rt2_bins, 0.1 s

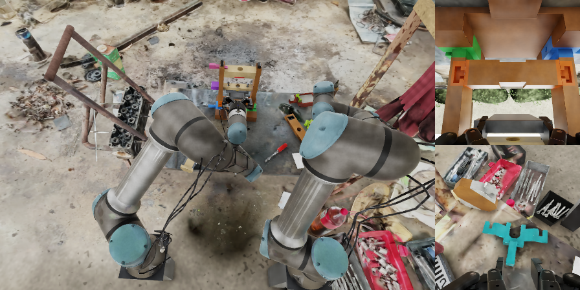R 478 -428 70, -37 -28 -89, -58 81 -1, 38. L 716 -21 143, 96 -1 -28, 1 100 0, 67. Camera -135 47 1015, 54 1 -84, 6 -100 2

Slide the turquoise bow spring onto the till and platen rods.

0 128 128 128 128 128 128 147 128 128 128 128 128 128 176
